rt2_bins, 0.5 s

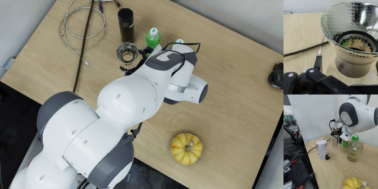R 539 -4 193, 23 88 -42, 97 -25 0, 88. Camera 181 -193 1230, 23 8 -97, 35 -94 0

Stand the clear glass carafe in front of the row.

0 122 105 141 128 128 128 0
